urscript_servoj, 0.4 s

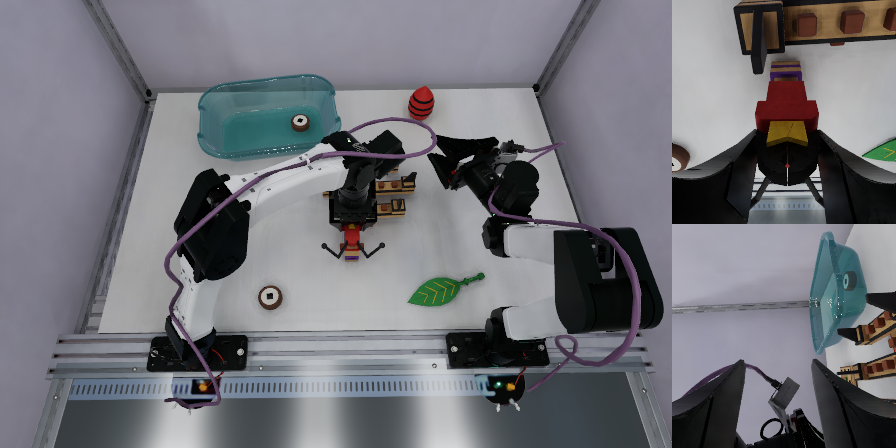R joints 2 81 22 58 -22 90, 372 -192 207, 91 42 -2, -2 0 -100, 51. L joints -53 117 100 -65 -10 -51, 249 -15 101, 22 -1 -97, -1 -100 1, 44. Camera -165 17 872, 48 0 -88, -1 -100 -1
servoj([0.0347, 1.4128, 0.3877, 1.0090, -0.3924, 1.5627]) # right
rq_move(105) # right
servoj([-0.9226, 2.0431, 1.7538, -1.1374, -0.1744, -0.8927]) # left
rq_move(123) # left

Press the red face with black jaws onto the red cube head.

rq_move(102) # right
servoj([-0.9209, 2.0510, 1.7458, -1.1213, -0.1818, -0.9014]) # left
rq_move(166) # left
